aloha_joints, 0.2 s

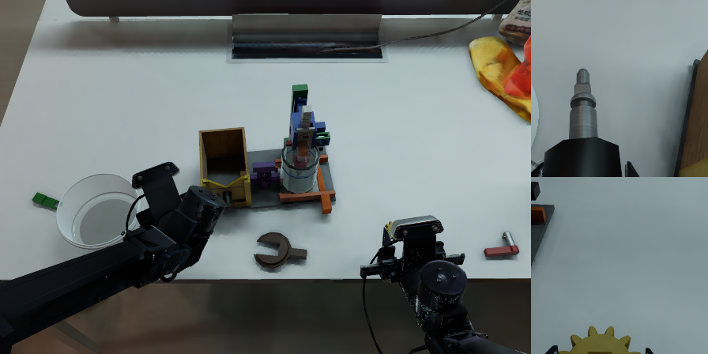R joints 15 82 16 47 6 3, 358 -215 72, 92 17 -37, 18 -98 0, 39. L joints -33 94 54 -14 -43 -49, 381 197 94, 72 34 -61, 47 -88 7, 33. Camera -4 -5 852, 51 4 -86, 6 -100 0
[-0.585, 1.636, 0.946, -0.249, -0.758, -0.847, 0.38, 0.267, 1.440, 0.283, 0.821, 0.109, 0.047, 0.44]

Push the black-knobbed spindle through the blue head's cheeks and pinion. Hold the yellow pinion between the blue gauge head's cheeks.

[-0.586, 1.628, 0.939, -0.238, -0.757, -0.846, 0.00, 0.267, 1.439, 0.283, 0.820, 0.109, 0.046, 0.00]
